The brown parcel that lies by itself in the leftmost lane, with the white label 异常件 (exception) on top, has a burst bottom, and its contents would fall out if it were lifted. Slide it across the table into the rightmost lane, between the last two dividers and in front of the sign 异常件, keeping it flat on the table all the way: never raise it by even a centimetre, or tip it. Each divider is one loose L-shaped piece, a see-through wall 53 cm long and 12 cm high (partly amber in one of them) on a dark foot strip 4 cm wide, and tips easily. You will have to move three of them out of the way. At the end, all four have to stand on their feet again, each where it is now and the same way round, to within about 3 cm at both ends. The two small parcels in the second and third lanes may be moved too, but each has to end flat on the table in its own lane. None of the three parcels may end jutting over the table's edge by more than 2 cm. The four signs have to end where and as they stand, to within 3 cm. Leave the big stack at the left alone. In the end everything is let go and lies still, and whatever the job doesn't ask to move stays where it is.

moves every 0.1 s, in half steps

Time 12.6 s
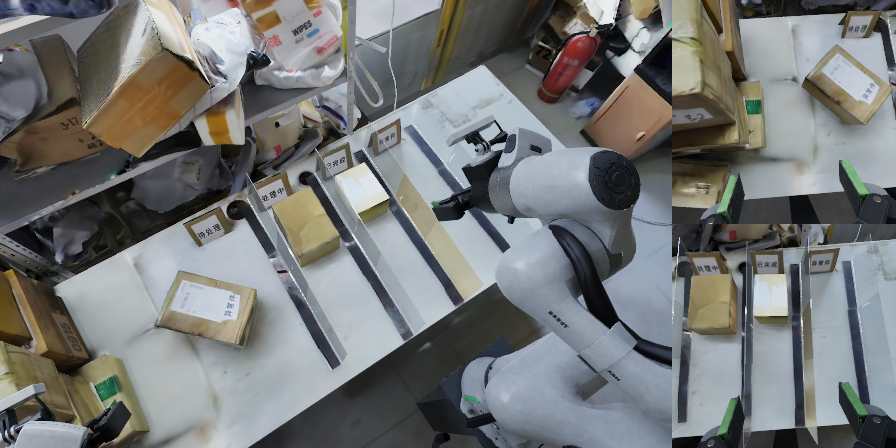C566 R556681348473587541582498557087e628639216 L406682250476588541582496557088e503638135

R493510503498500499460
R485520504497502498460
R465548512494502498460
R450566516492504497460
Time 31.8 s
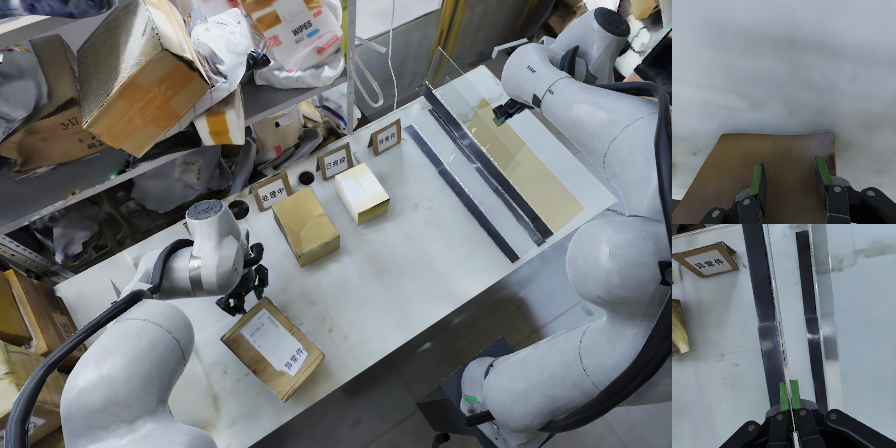C566 R599711414482597517587508549003e596614288 L450762312511594469567516573048e443632233

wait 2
L494502505503504500500
L488500511504510498500
L477488518511520498500
L472476526516528499500
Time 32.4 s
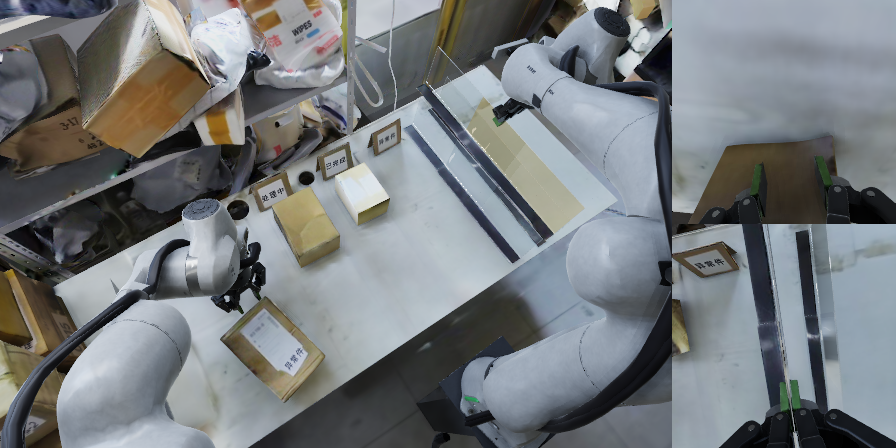C566 R599711414482597517587508549003e596614288 L446761315509596473575511565048e443631231

L478446521521538498500
L486424512524546497500
L490416500525546496500
L493424493525546496500
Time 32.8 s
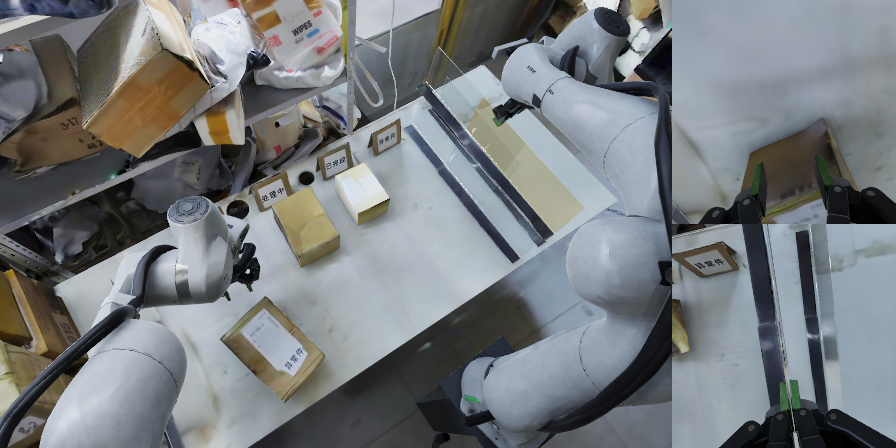C566 R599711414482597517587508549003e596614288 L443746318505599488593500537048e448623220

L495444479526546494540
L500454466526546494540
L503468443526546494537
L505478430525546496528
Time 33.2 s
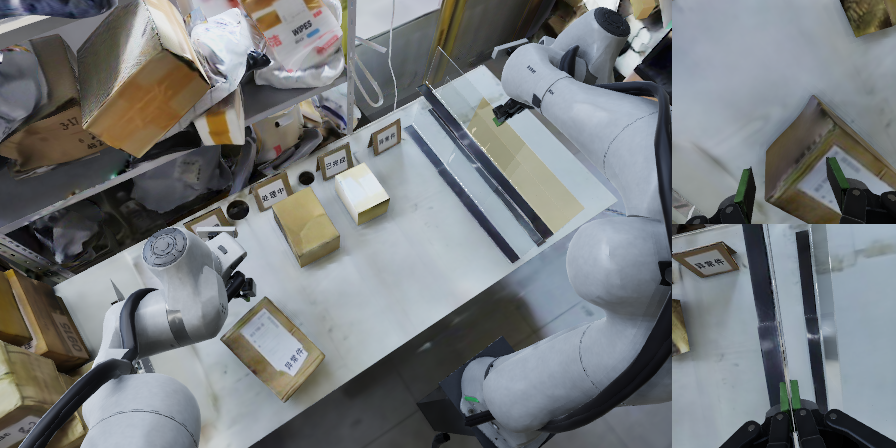C566 R599711414482597517587508549003e596614288 L443737309507600505600493502073e461614205

L509488418527548497519
L510490416528548495510
L510490416529548494500
L511490412529550494500
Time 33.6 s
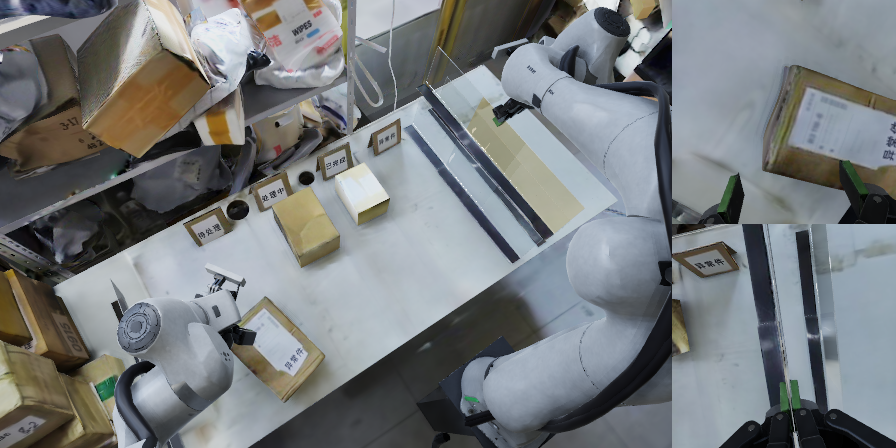C566 R599711414482597517587508549003e596614288 L444735292514597519593493465088e478612188

L511492415528550495500
L512494418526548494500
L508500440522538493500
L507508456518528495500
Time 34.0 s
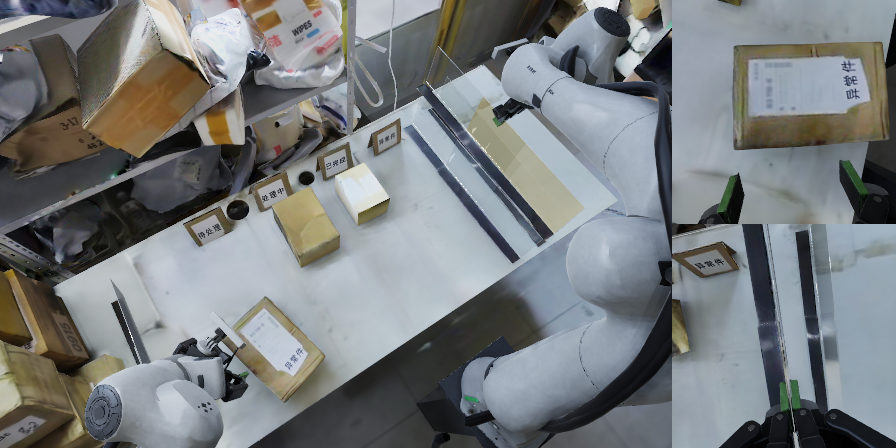C566 R599711414482597517587508549003e596614288 L446735277525592529578499437088e484614173

L505518476508514499500
L503522485
L501512498
L502504504
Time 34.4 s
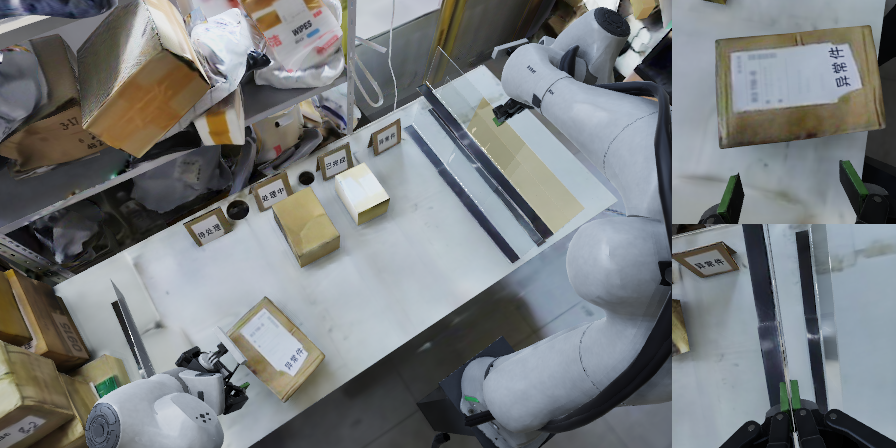C566 R599711414482597517587508549003e596614288 L446738274526592530575500434088e483613172

L501498506
L500498503
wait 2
L499510502
L497524500
L497556500500502500500
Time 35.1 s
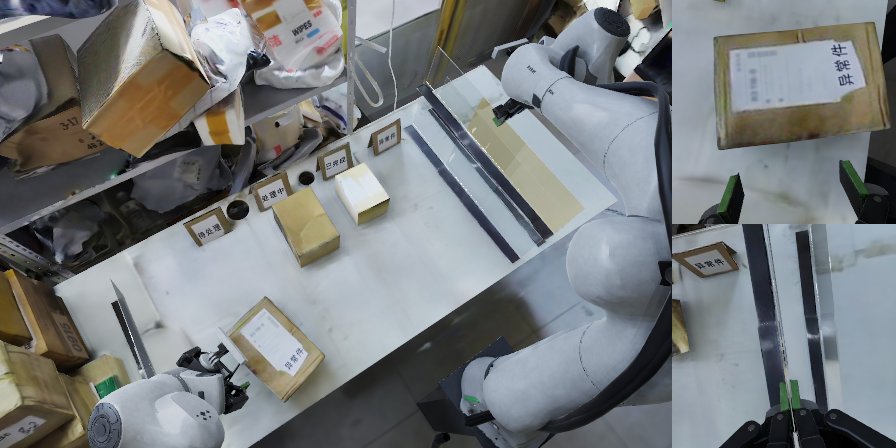C566 R599711414482597517587508549003e596614288 L446742274527592530575500434088e480613176

L496578502
L496596502
L497596505
L504576512
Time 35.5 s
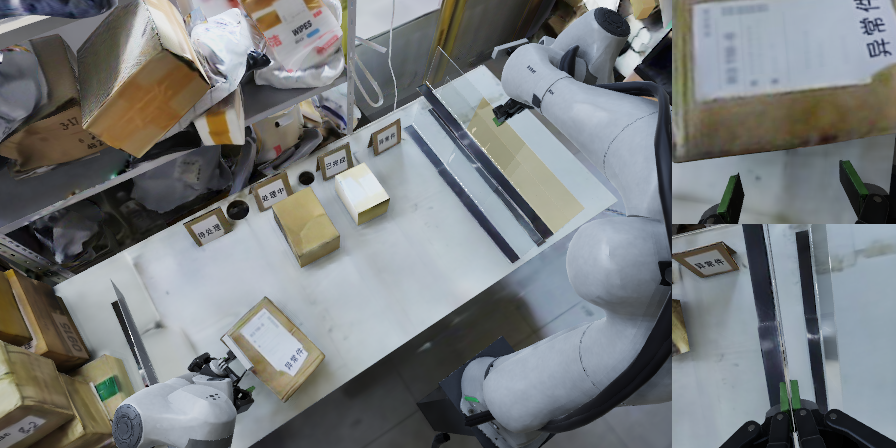C566 R599711414482597517587508549003e596614288 L446761273527592529575499434088e467612194

L507556517
L514524525
L522508525
L528498537502504501500
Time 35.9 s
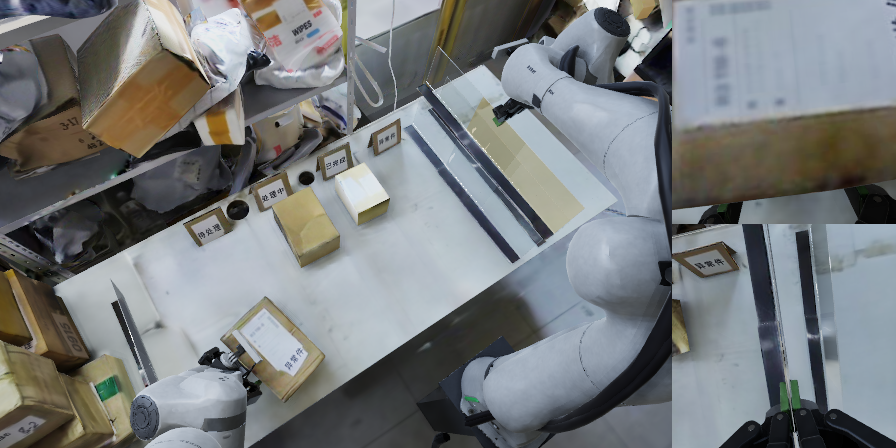C566 R599711414482597517587508549003e596614288 L449766278527592530574500433088e462614204

L528500540502508501500
L538502556501514498500
L547500565500518500500
L557500572498518499500
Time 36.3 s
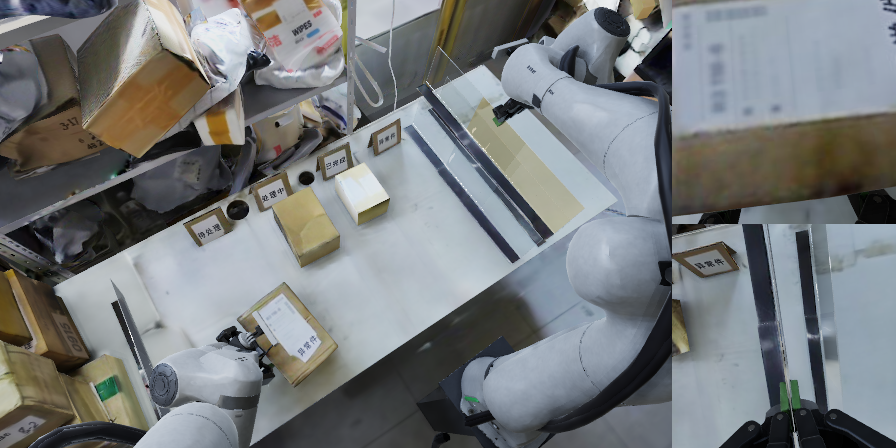C566 R599711414482597517587508549003e596614288 L458766289530591527566500425088e462616210

L560500571498518499500
L562500568500518500500
L565500568500518500500
L568500563500518500500
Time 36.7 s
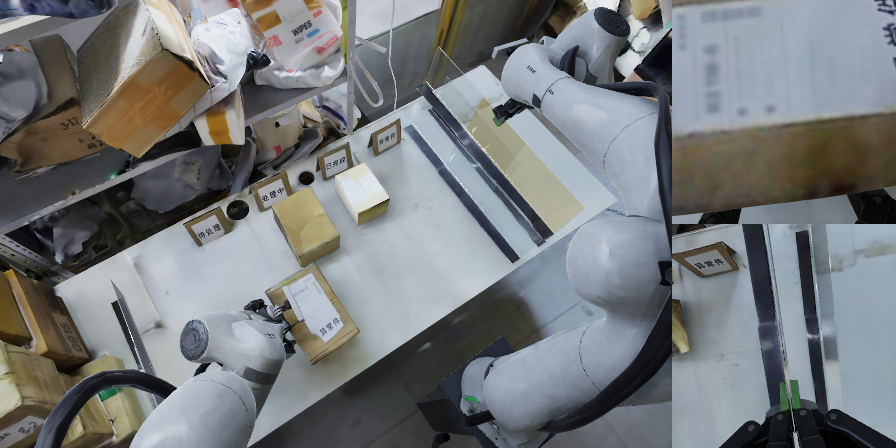C566 R599711414482597517587508549003e596614288 L472766303534591523555500416088e462619218

L568500563500518500500
L573500556498512499500
L579500551498506499500
L581500548
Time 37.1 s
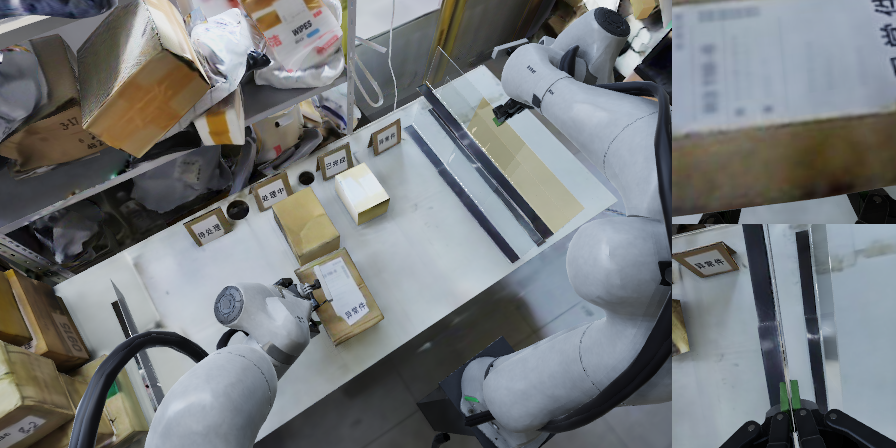C566 R599711414482597517587508549003e596614288 L488767314536591519548500412088e463623226

L580500546
L580500546
L580500546
L579500548
